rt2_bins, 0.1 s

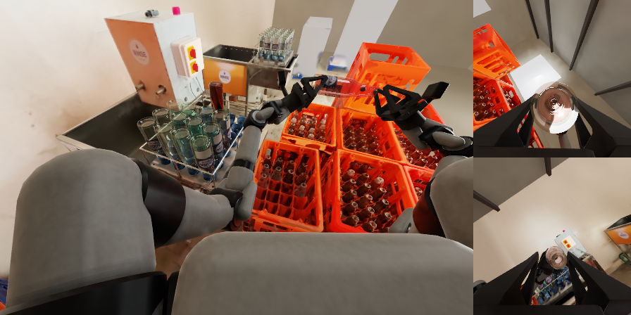R 548 -371 641, 57 66 49, 78 -24 -58, 49. L 605 -207 634, 34 -84 43, -59 16 79, 56. Base. Camera 62 63 871, 67 0 -74, 1 -100 1

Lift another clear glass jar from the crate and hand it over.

0 129 133 122 113 131 133 116 142 140 135 153 131 133 213 128 128 128
